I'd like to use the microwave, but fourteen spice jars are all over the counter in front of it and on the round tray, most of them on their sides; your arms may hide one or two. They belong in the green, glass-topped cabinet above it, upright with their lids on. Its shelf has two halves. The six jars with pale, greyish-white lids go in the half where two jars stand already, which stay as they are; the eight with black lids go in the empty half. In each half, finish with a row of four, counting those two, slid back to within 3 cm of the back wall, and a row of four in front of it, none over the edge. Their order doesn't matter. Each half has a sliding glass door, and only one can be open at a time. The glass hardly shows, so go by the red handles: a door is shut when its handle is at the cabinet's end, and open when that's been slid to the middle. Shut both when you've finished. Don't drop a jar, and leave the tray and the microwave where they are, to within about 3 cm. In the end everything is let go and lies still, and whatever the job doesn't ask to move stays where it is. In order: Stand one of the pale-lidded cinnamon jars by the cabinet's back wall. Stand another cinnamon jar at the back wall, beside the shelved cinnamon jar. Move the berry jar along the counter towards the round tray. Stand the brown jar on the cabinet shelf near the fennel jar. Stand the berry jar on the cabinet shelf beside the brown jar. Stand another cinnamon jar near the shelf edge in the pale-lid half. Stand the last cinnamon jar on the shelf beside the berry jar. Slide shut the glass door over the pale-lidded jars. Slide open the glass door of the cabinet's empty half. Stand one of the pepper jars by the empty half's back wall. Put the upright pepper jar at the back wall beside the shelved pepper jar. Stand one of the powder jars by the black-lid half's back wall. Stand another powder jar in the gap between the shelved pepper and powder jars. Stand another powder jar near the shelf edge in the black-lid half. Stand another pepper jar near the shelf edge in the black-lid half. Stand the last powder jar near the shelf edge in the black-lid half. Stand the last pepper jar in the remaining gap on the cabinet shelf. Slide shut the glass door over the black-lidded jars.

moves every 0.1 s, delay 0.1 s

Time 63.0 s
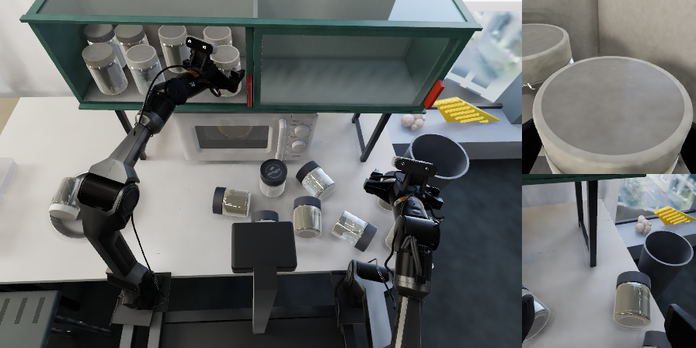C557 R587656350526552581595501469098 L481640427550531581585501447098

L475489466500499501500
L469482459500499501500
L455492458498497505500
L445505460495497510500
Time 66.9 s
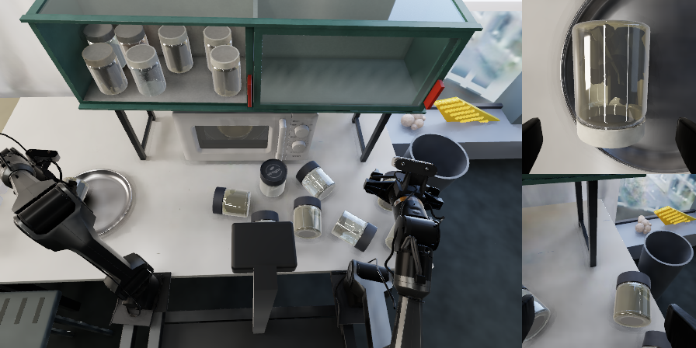C557 R586656350526552581595501469098 L355704360487598518599514496098

L497545509
L498540509
L498535508
L500525506
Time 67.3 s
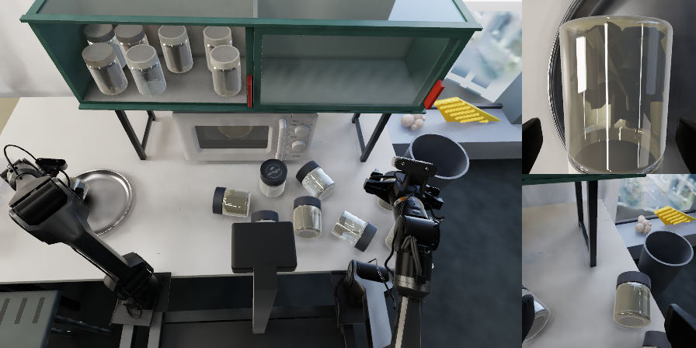C557 R586656350526552581595501469098 L353717362487597518599514496098

L501518505
L503511503501500499492
L504506502500500499492
L504504501500500499495
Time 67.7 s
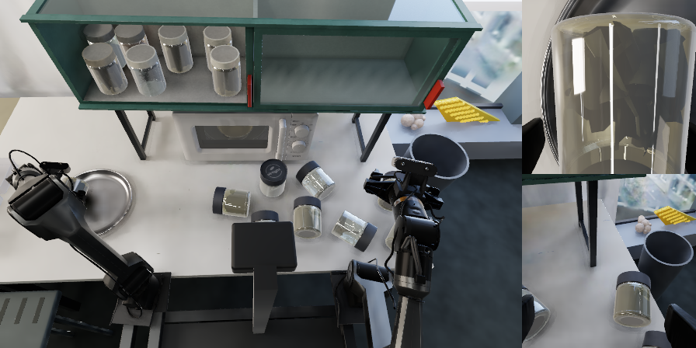C557 R586656350526552581595501469098 L352721363487597519599514496091

L504503500
L504503500
L504503500
L504502501500499499460
L503501501500499499460
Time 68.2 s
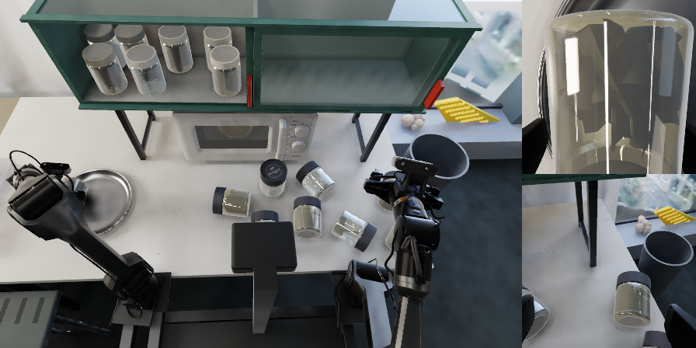C557 R586656350526552581595501469098 L352722362487597519599514496079

L502500501501500499460
L502500501500500499460
L501493501501500500460
L501486501
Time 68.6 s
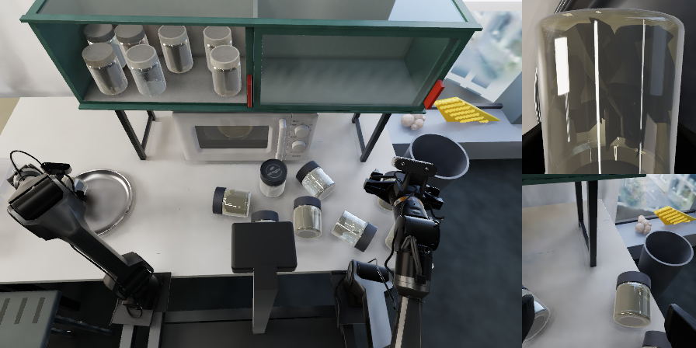C557 R586656350526552581595501469098 L352722363488597519599513495079

L506471502500504502490
L511457504499508504490
L520446510498518510490
L527444513497525515490
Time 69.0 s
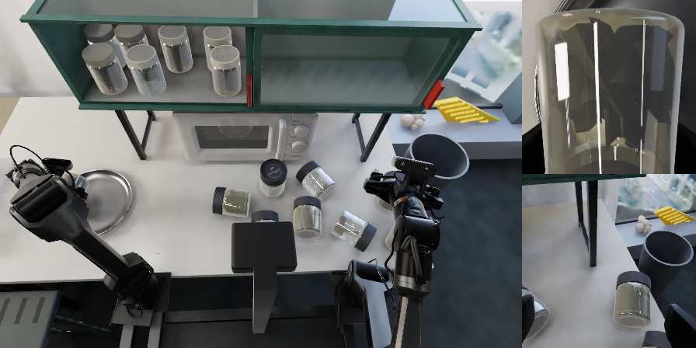C557 R586656350526552581595501469098 L357714364488598518598515488079

L531447514497530518490
L533450513497532520490
L534454512497532520490
L535456511498531520490
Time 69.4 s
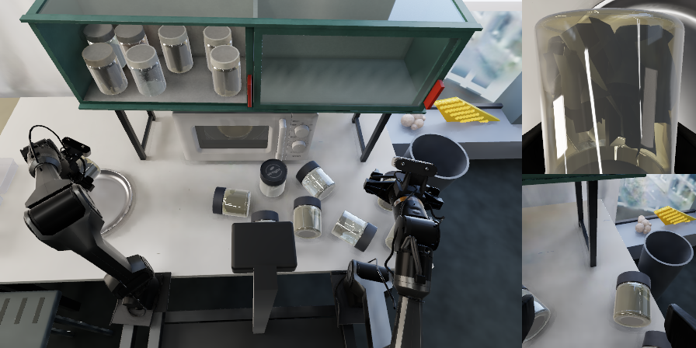C557 R586656350526552581595501469098 L368698371476594523583532454079

L535457510499530521490
L535457510500530521490
L534457510502530522490
L534456510503530522490
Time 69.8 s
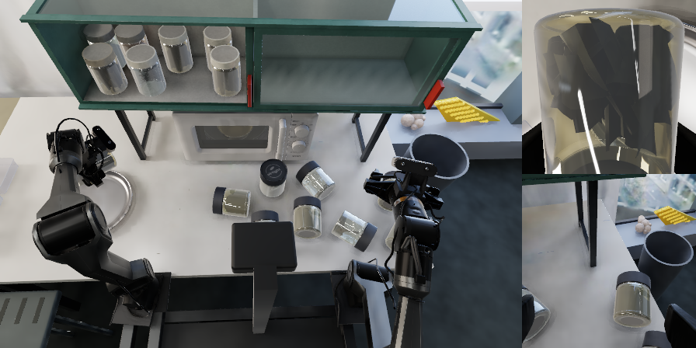C557 R586656350526552581595501469098 L382686377467588533553546429079

L534456511504530522490
L534455512505529522490
L535455512507529522490
L535454511508528523490
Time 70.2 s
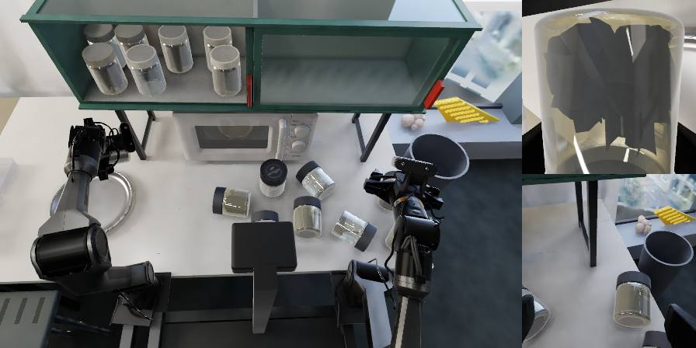C557 R586656350526552581595501469098 L395674382462579548515556419079

L536453512510528523490
L536452513511528523490
L537451513512528524490
L538451513513527524490
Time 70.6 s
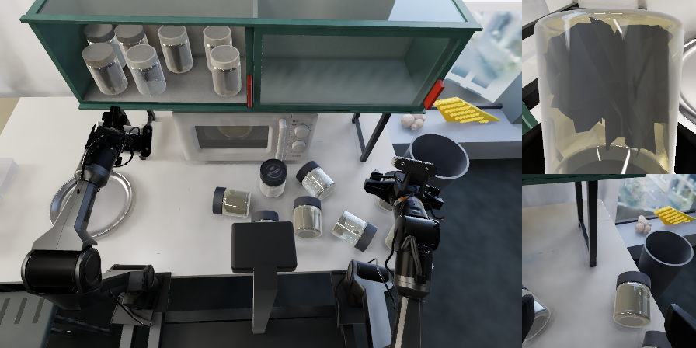C557 R586656350526552581595501469098 L409662386464566566475561425079

L537451512514526524490
L536451512514525523490
L523462508511516516490
L510473504508508509490
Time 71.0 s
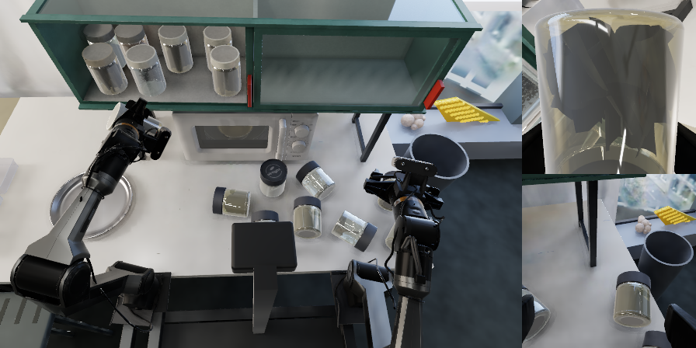C557 R586656350526552581595501469098 L422652390472552581442557443079

L500479501506502503490
L498482500505501502490
L498482500505501501490
L498482500505500501490
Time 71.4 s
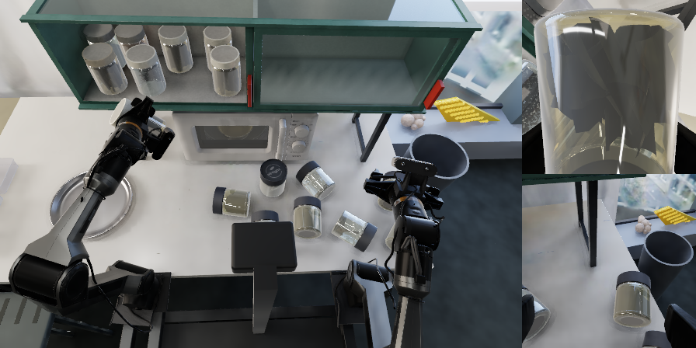C557 R586656350526552581595501469098 L423650391472550582439557444079

L498485500505500501490
L498491500503500501490
L499496500
hold
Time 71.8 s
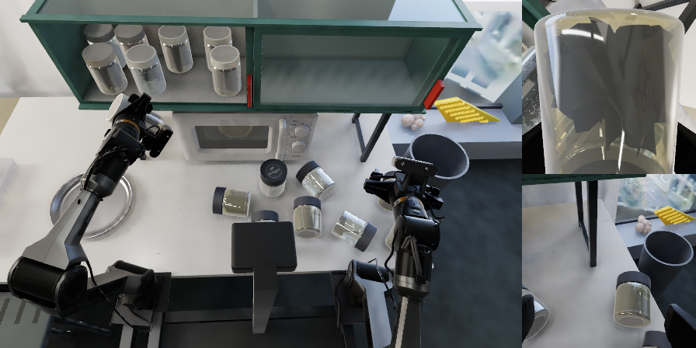C557 R586656350526552581595501469098 L422647391472547584438558447079

hold
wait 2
L512490504503506506490
L525480508506513514490
L537471513509518521490
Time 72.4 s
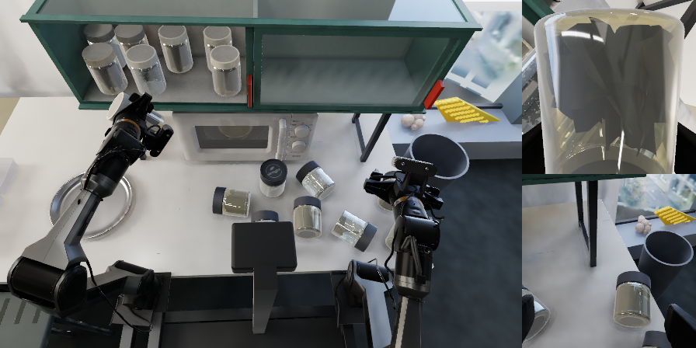C557 R586656350526552581595501469098 L425644392474543586433556452079

L542469517510521526490
L544473522509520529490
L545480525508519531490
L545488531507516533490
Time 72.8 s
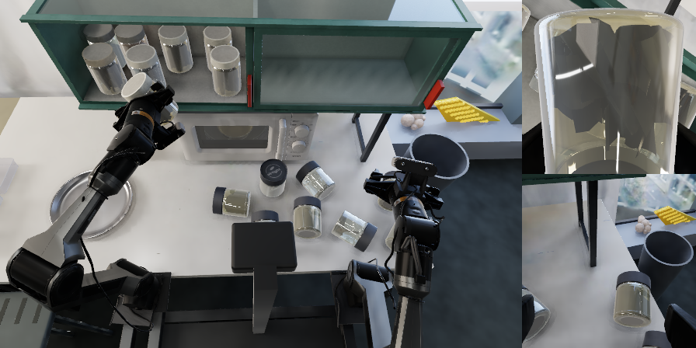C557 R586656350526552581595501469098 L439633397486526595411538476079

L544494535507515534490
L538502540505512530490
L532508543502509526490
L519510545500505517490
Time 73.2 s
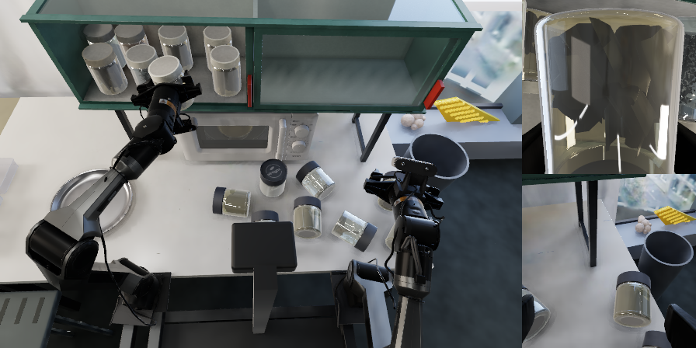C557 R586656350526552581595501469098 L453631410495516599401509493079

L508510547500502510490
L500512544500500505490
L496514539499499504490
L496516526499499503490
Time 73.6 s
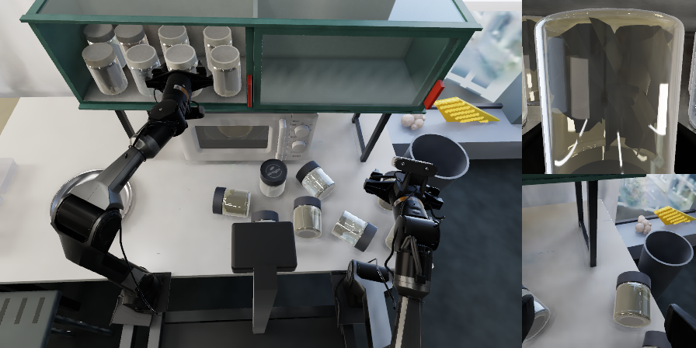C557 R586656350526552581595501469098 L455634424497515599400501496079

L497516515
L497512508499499501506
L497510505
L496510503498498502500
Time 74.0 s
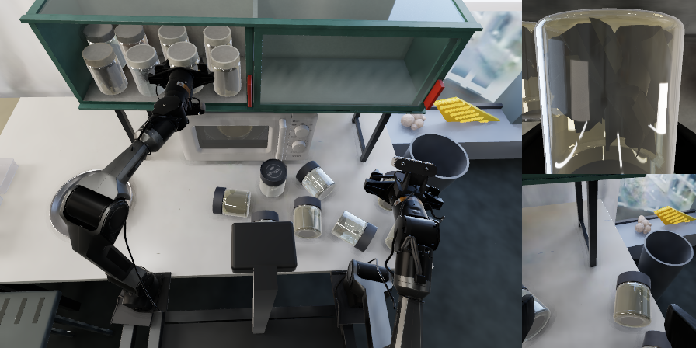C557 R586656350526552581595501469098 L456635427497514599400501497079

L496511503497498502500
L496511503497498502500
L496511503497498502514
L496509503498498501500
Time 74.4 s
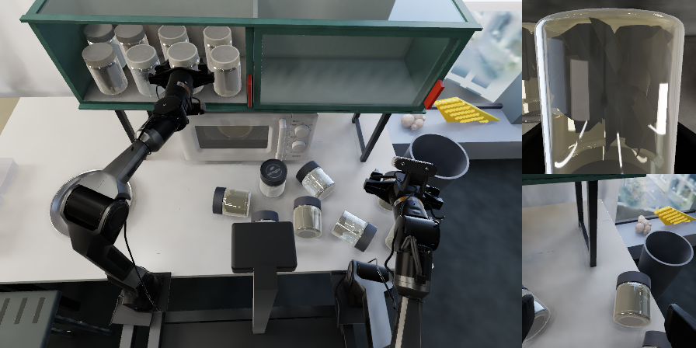C557 R586656350526552581595501469098 L456636427497515599400501497084

L496507502499498501515
L498506501499499501508
L499505501
L498504500
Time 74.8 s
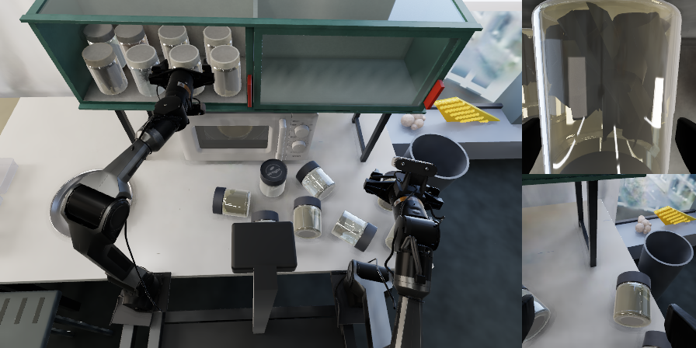C557 R586656350526552581595501469098 L456637427497515599400500497098

L498503500
L499502500
hold
hold
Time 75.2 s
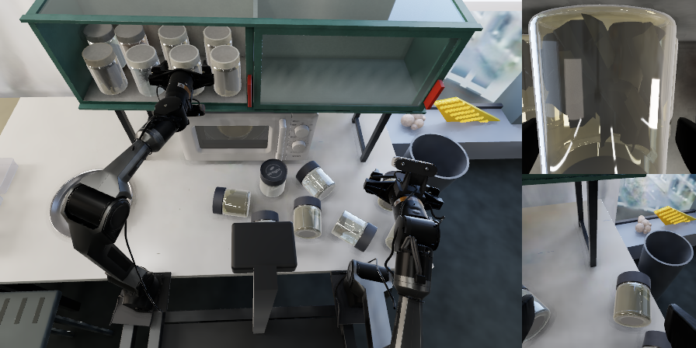C557 R586656350526552581595501469098 L455637428496516599400499496098

hold
hold
R506496508497500499500 L500498486
R511492516495501497500 L500496472
R521485528493499497500 L502492459500499496500
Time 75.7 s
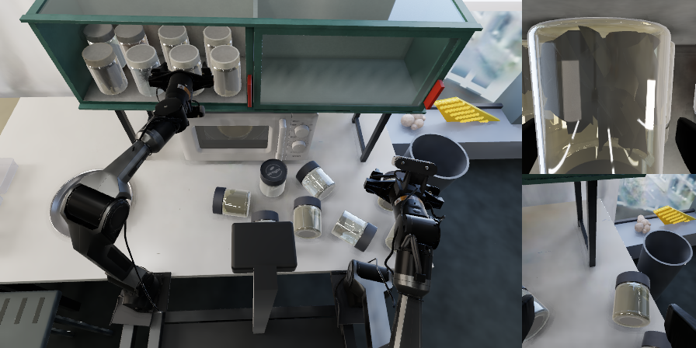C557 R587656352527554580595500469098 L454640425495518598400498496098

R528480537493498497500 L506485451502499491500
R534474546496493497500 L510485458502498480500
R536471551499490499500 L513488467501497471500
R540470553504487499500 L516492476500496465500
